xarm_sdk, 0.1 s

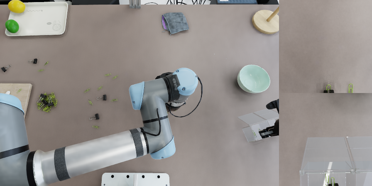R 272 -519 46, 0 0 -100, 25 -97 0, 7. L 379 -138 19, 0 0 -100, 25 -97 0, 7. Camera 181 -11 785, 34 -1 -94, -1 -100 1
right.set_servo_cartesian([271.5, -519.0, 46.1, 179.9, -0.1, 14.7])
right.set_gripper_position(69)
left.set_servo_cartesian([378.9, -138.2, 18.8, 179.9, 0.0, 14.5])
left.set_gripper_position(67)

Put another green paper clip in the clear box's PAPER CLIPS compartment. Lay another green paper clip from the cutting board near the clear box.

right.set_servo_cartesian([271.6, -518.6, 43.7, 179.9, -0.2, 14.6])
right.set_gripper_position(64)
left.set_servo_cartesian([378.9, -139.5, 17.2, 179.9, 0.0, 14.5])
left.set_gripper_position(60)
